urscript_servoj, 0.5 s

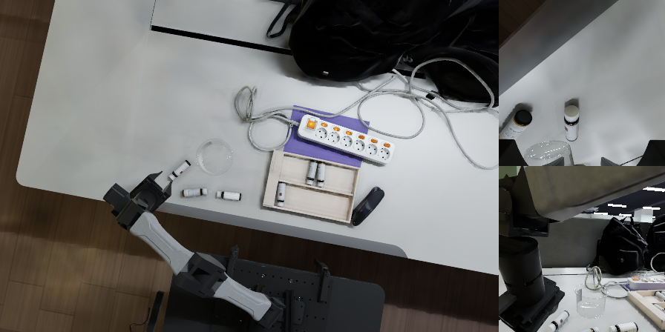R joints 62 142 125 -62 24 -83, 339 399 90, 44 -6 -90, 56 80 22, 40. Camera 326 114 1508, 7 2 -100, 18 -98 -1
servoj([1.0789, 2.4835, 2.1736, -1.0832, 0.4265, -1.4429])
rq_move(117)

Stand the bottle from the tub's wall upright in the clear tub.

servoj([1.0765, 2.6599, 2.2928, -1.1159, 0.4914, -1.4004])
rq_move(116)
